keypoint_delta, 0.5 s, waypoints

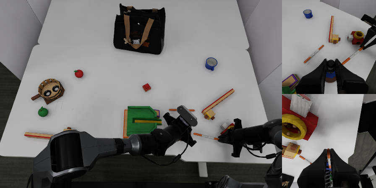R 331 784 185, -42 90 11, -28 -2 -96, 7. L 180 720 230, 57 67 47, 64 0 -77, 16. Camera 848, 0 90 45, 100 0 0

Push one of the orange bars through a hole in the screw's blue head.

R491504504504501494508502508 L498521499476510513496509487
